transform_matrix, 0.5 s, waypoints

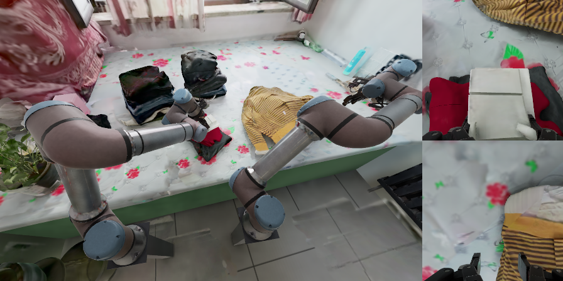R 530 -1025 223, 36 -12 -92, -2 99 -13, 51. L 566 -120 138, 24 -34 -91, -91 -41 -8, 68. Camera -110 -63 844, 61 -9 -79, -15 -99 0
right matrix: -0.931 -0.021 0.364 0.530 -0.068 0.991 -0.117 -1.025 -0.358 -0.134 -0.924 0.223; gripper: 0.051
left matrix: 0.345 -0.908 0.236 0.566 -0.846 -0.410 -0.341 -0.120 0.407 -0.082 -0.910 0.138; gripper: 0.068

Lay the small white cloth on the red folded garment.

right matrix: -0.931 -0.021 0.363 0.530 -0.068 0.991 -0.117 -1.025 -0.358 -0.134 -0.924 0.223
left matrix: 0.346 -0.908 0.236 0.566 -0.846 -0.411 -0.339 -0.120 0.405 -0.083 -0.911 0.108; gripper: 0.029
